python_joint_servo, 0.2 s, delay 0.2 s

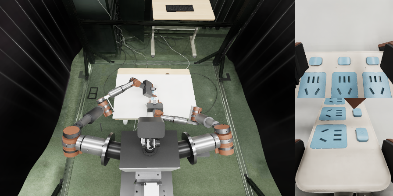R joints -57 89 22 -87 -27 86 80, 480 -77 29, 86 -1 -51, 0 -100 1, 71. L joints -140 -97 144 -49 -67 51 47, 549 -85 75, 0 -71 -71, -100 1 0, 72. Camera -187 30 1360, 47 -3 -88, -2 -100 2
right.servo_j([-0.992, 1.550, 0.378, -1.519, -0.477, 1.507, 1.396])
right.gripper.move(0.071)
left.servo_j([-2.436, -1.693, 2.515, -0.851, -1.168, 0.893, 0.820])
left.gripper.move(0.072)

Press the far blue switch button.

right.gripper.move(0.050)
left.servo_j([-2.443, -1.733, 2.510, -0.788, -1.165, 0.870, 0.837])
left.gripper.move(0.071)
